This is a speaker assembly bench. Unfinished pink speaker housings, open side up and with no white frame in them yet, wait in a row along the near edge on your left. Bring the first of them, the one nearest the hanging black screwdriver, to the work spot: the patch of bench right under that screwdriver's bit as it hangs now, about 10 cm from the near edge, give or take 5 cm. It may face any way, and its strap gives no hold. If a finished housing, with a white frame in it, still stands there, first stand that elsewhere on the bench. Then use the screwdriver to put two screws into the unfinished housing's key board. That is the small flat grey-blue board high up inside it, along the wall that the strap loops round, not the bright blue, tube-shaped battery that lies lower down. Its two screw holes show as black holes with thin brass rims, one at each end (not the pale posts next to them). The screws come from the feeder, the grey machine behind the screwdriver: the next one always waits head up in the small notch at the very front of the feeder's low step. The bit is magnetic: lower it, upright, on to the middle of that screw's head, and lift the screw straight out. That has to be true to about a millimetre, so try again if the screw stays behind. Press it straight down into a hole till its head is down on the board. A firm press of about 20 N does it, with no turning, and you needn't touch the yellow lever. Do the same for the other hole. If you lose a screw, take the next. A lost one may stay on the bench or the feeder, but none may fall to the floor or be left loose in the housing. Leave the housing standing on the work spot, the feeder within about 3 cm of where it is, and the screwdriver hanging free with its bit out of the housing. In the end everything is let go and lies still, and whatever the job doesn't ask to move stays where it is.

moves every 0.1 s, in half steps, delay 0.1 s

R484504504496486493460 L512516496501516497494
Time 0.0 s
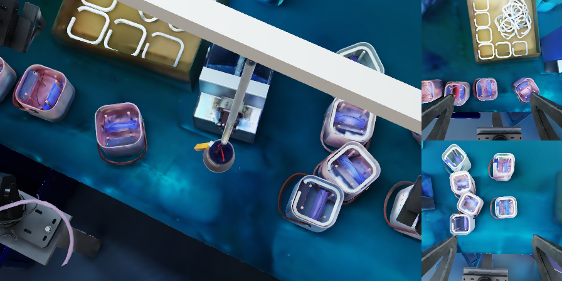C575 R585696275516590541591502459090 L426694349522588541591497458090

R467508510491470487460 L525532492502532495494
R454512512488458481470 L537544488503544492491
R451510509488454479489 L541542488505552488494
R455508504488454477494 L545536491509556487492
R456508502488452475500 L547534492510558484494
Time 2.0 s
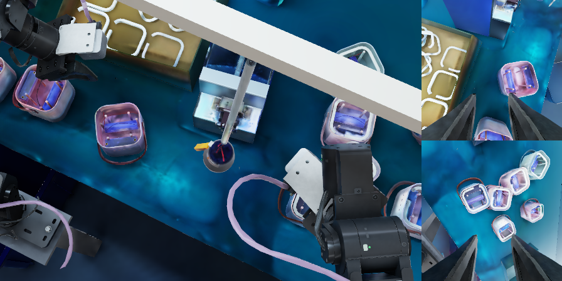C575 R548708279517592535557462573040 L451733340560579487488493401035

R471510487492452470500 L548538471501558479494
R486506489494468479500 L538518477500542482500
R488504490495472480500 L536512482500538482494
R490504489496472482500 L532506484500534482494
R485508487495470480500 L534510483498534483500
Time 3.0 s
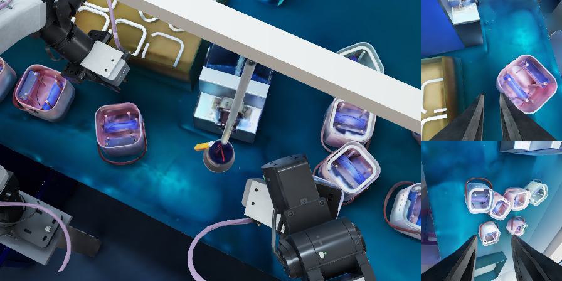C575 R539711278521591537519459589040 L460745338556576466448500414018

R497502490496484488500 L519502475489518492500
R497502490496484488500 L520502477489518492500
R499502489496488488500 L515498477487514493500
R504502489497492490500 L512494479486510494500
R507500492499496494500 L509490478486506494500
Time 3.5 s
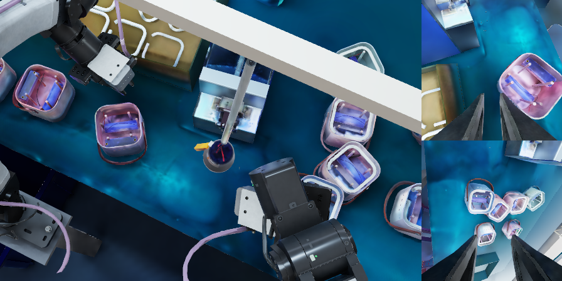C575 R537711277521590538510459591040 L462748337554575462441502420018

R507500492499498494500 L507488479486502494500
R507500492 L506488477485502496500
R507498492 L506488477485502496500
R507500492 L505490479487500496500
R504500494 L504492485489500496500
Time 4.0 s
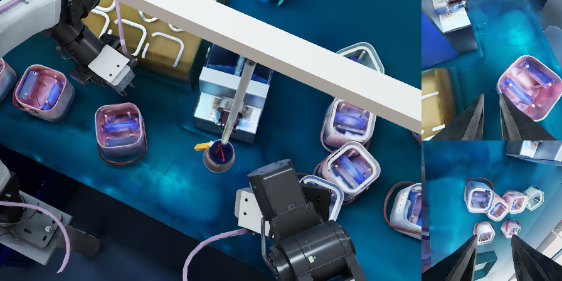C575 R538711277523589539508459591040 L463747336555573459440501420018

R504502494 L502496490493500499500
R502502495 L500498496
R502502495
hold
hold
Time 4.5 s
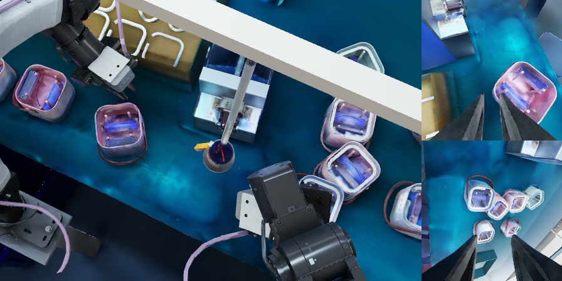C575 R538711276523589538508459591040 L463746334556571456440498420018

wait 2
R487504497496486493500 L509518487
R475508495496470487500 L520536472503498501500
R467512492494460479500 L520550472
R469514491492456475500 L516550483
R471512492494456474500 L513536507507494496500
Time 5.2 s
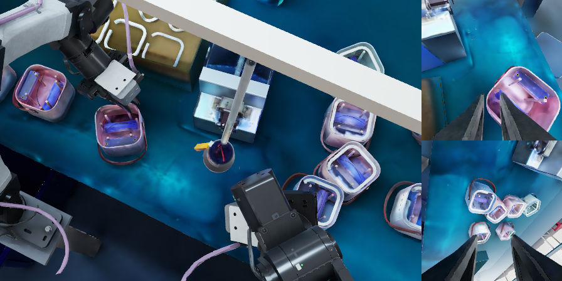C575 R532713274523589540488462592040 L465752329553571454438496422018

R471512492495456471500 L509530513507494496500
R471514492495454471500 L506524508503496496500
R471514492496454470500 L504522503
R474514493496456470500 L500516500500496500482
R472512494496456470500 L499512498500496500482
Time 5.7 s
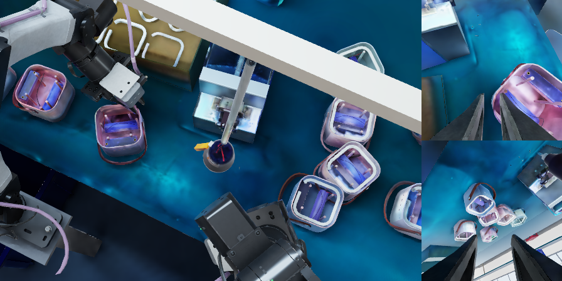C575 R526716271525586544454471584040 L466755330556571456439499421006

R473510495498456470500 L498512501501498502494
R470512495498454470500 L498514501503498501495
R472514494497454468500 L498514501503498501495
R472512494499456467500 L498512501
R472512494500458469500 L498508501
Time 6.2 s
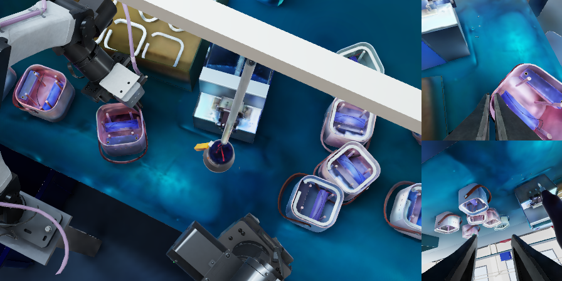C575 R520718267525583551426482565040 L466755330556571457440499420005

R475510495501462470500 L498504501
R483508497501470475500 L498502501
R487506500501476479500 L498496501
R489506501502478481500 L498490501
R488508499502480481500 L498484501
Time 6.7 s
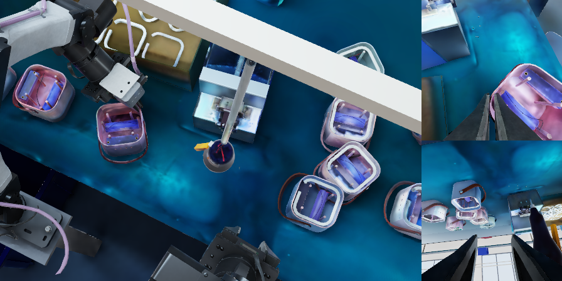C575 R515719265524579556413493548040 L466755330556571457440498420005

R487508497500480482500 L498478501
R488506499501482484500 L498474501
R495506503500488487500 L498474501
R497504504502494490500 L498474501
R500504504501498493500 L498476501
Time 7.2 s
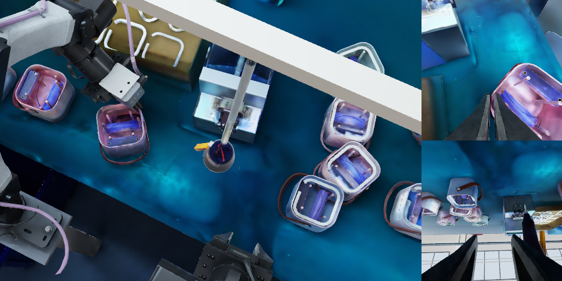C575 R514720264523578558408498539040 L466755330556571457440498420005

R500504504501498493500 L499476503
R500504504499498494500 L499476503
R500504504499498494500 L498476501
R500504504 L498478501
L498486501
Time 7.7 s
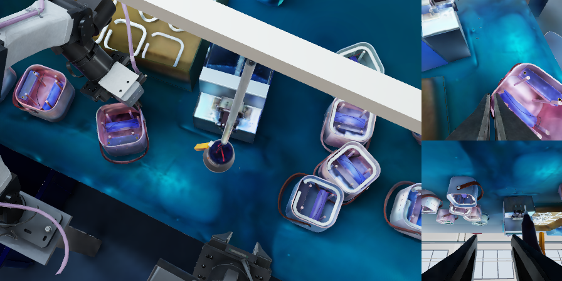C575 R513720264525577558407501538040 L466752330556571458440500420004

hold
hold
hold
hold
hold
